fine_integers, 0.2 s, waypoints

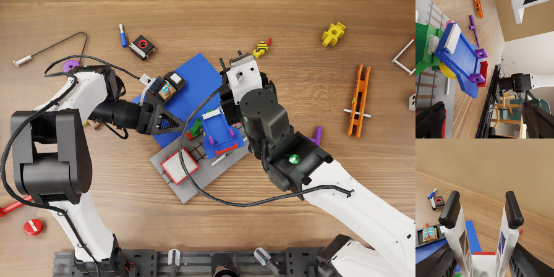R 363 -32 269, 91 24 -34, 31 -93 17, 44. L 301 96 145, -14 -95 -29, -30 -24 92, 68. Camera 29 21 890, 31 1 -95, -1 -100 -1
36269,-3170,26927,-24804,-5553,-17749,4433,30143,9631,14486,18257,-3825,880,6801

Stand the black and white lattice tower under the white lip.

32927,-613,24321,-24299,-5203,-16749,0,30188,9620,14433,18183,-3833,852,6757
